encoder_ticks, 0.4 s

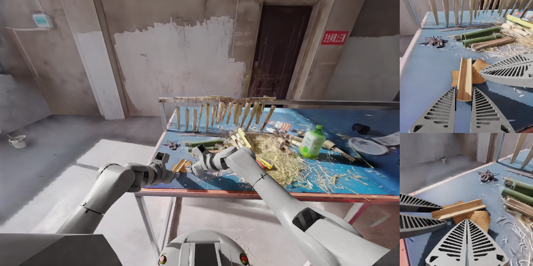R joints -63 -10 -31 -91 5 -52 25, 378 93 22, 52 57 -64, 74 -67 -1, 0. L joints 85 25 9 -119 -31 63 5, 343 161 19, 71 -23 -67, -32 -95 0, 36. Base. Camera -236 28 598, 87 -1 -49, 0 -100 0
1337,1932,1692,1009,2100,1455,2330,0,3013,2336,2155,699,1699,2767,2110,36,0,0,2048

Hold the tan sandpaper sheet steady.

1335,1930,1690,1009,2098,1453,2327,0,3013,2336,2158,698,1700,2768,2111,56,0,0,2048
